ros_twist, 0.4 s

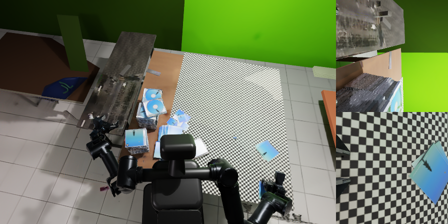R 25 -639 17, 55 -16 -82, -26 -97 1, 36. L 464 429 183, 88 -38 -27, -39 -92 1, 107. Camera -170 34 1365, 49 0 -87, -2 -100 -1

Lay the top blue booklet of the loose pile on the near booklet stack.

right_twist: {linear: {x: -0.045, y: 0.010, z: 0.000}, angular: {x: -0.01, y: -0.02, z: -0.06}}
right_gripper: {position: 0.035}
left_twist: {linear: {x: 0.000, y: 0.000, z: 0.000}, angular: {x: 0.00, y: 0.00, z: 0.00}}
left_gripper: {position: 0.107}
